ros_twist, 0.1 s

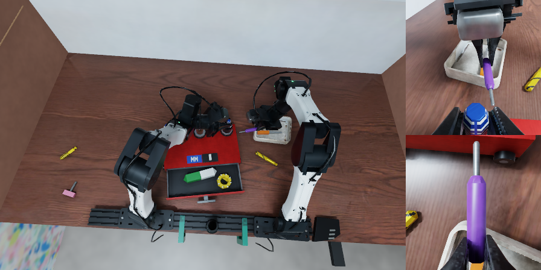R 388 -166 76, -18 38 -91, 96 27 -8, 13. L 376 -33 133, 21 -92 -34, -98 -22 0, 15. Camera -15 52 931, 38 1 -92, 7 -100 1

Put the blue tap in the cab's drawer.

right_twist: {linear: {x: 0.006, y: 0.030, z: -0.009}, angular: {x: -0.04, y: -0.03, z: 0.03}}
right_gripper: {position: 0.000}
left_twist: {linear: {x: 0.000, y: 0.000, z: 0.000}, angular: {x: 0.00, y: 0.00, z: 0.00}}
left_gripper: {position: 0.000}
